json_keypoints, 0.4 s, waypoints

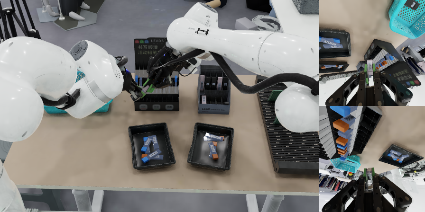R 581 116 154, -10 54 -84, -85 -49 -21, 16. L 566 148 141, 44 -43 -79, 85 48 21, 15. Camera -405 53 968, 74 2 -68, 3 -100 0
{"right": {"points": [593.2, 51.4, 254.9, 596.3, 124.3, 158.0, 566.1, 107.0, 150.5]}, "left": {"points": [513.9, 199.5, 235.8, 581.1, 156.5, 144.6, 551.2, 139.5, 137.3]}}

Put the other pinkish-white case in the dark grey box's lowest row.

{"right": {"points": [594.2, 51.4, 255.3, 590.9, 119.4, 156.0, 574.0, 109.5, 151.8]}, "left": {"points": [512.1, 202.4, 239.9, 585.3, 162.6, 150.1, 542.8, 138.7, 139.8]}}
